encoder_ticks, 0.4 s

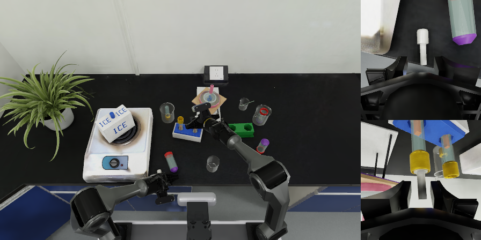R joints 28 110 -81 0 14 6, 480 -43 162, 71 36 -61, -41 91 7, 28. L joints -54 90 -42 31 42 91, 220 127 44, 37 10 -92, 22 -98 -2, 43. Camera -117 17 998, 57 1 -82, 0 -100 -2
2367,3299,1121,2047,2211,2120,28,1436,3077,1573,2401,2531,3086,43

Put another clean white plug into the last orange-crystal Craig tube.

2368,3299,1121,2043,2211,2123,29,1441,3115,1601,2445,2467,3020,42
